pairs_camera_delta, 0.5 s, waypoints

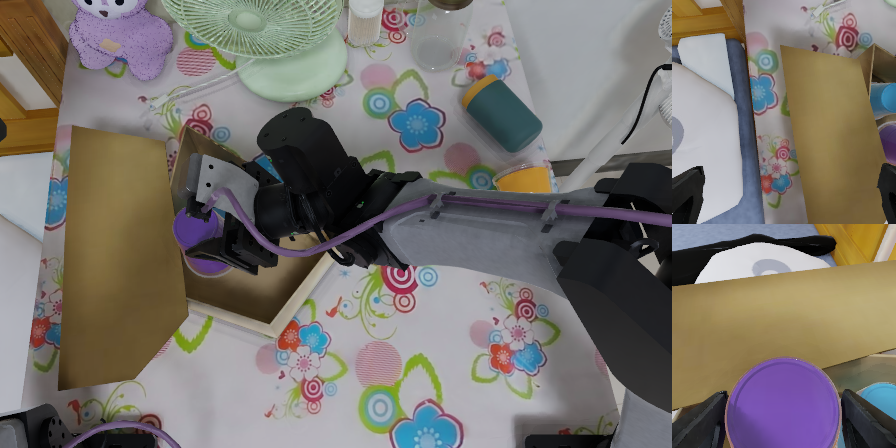R -154 3 626, -89 15 44, 4 -92 40, 58. L -346 -82 477, 0 -5 100, 100 -1 0, 90. Camera 712, 0 -40 -92

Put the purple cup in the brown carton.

R: position x=-3 y=+19 z=+35 rotation rx=-1.1 ry=+1.4 rz=+1.0 grip=-1 | L: position x=+0 y=+0 z=+0
